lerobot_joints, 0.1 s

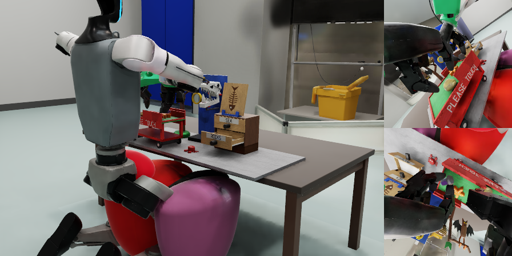R joints -66 -14 74 0 -19 40 25, 275 87 145, -7 -4 -100, 48 88 -7, 17, tips 5 74 131, 3 101 124, -42 41 60. L joints -55 99 -91 -21 47 -9 39, 245 192 158, 49 7 -87, -15 99 0, 51, tips 1 -54 132, -3 -115 128, -42 -40 59. Camera -521 -933 352, 66 72 -20, 74 -67 0
{"right_j1.pos": -65.9, "right_j2.pos": -13.9, "right_j3.pos": 74.1, "right_j4.pos": 0.0, "right_j5.pos": -18.9, "right_j6.pos": 39.9, "right_j7.pos": 25.3, "right_grip.pos": 18, "right_thumb_x.pos": 5.2, "right_thumb_y.pos": 73.9, "right_thumb_z.pos": 130.6, "right_index_x.pos": 2.6, "right_index_y.pos": 101.0, "right_index_z.pos": 124.3, "right_middle_x.pos": -42.2, "right_middle_y.pos": 41.3, "right_middle_z.pos": 59.7, "left_j1.pos": -54.8, "left_j2.pos": 99.5, "left_j3.pos": -91.2, "left_j4.pos": -21.2, "left_j5.pos": 46.5, "left_j6.pos": -8.9, "left_j7.pos": 39.4, "left_grip.pos": 54, "left_thumb_x.pos": 0.7, "left_thumb_y.pos": -54.1, "left_thumb_z.pos": 132.1, "left_index_x.pos": -2.7, "left_index_y.pos": -115.2, "left_index_z.pos": 127.8, "left_middle_x.pos": -42.3, "left_middle_y.pos": -40.4, "left_middle_z.pos": 59.0}

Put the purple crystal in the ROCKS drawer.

{"right_j1.pos": -66.1, "right_j2.pos": -13.8, "right_j3.pos": 73.6, "right_j4.pos": -0.1, "right_j5.pos": -18.6, "right_j6.pos": 40.1, "right_j7.pos": 25.4, "right_grip.pos": 0, "right_thumb_x.pos": 5.2, "right_thumb_y.pos": 73.9, "right_thumb_z.pos": 130.6, "right_index_x.pos": 2.5, "right_index_y.pos": 101.3, "right_index_z.pos": 124.4, "right_middle_x.pos": -42.2, "right_middle_y.pos": 41.3, "right_middle_z.pos": 59.7, "left_j1.pos": -54.8, "left_j2.pos": 99.5, "left_j3.pos": -91.2, "left_j4.pos": -21.2, "left_j5.pos": 46.5, "left_j6.pos": -8.9, "left_j7.pos": 39.4, "left_grip.pos": 61, "left_thumb_x.pos": 0.8, "left_thumb_y.pos": -54.6, "left_thumb_z.pos": 132.1, "left_index_x.pos": -2.5, "left_index_y.pos": -114.3, "left_index_z.pos": 127.7, "left_middle_x.pos": -42.3, "left_middle_y.pos": -40.4, "left_middle_z.pos": 59.0}
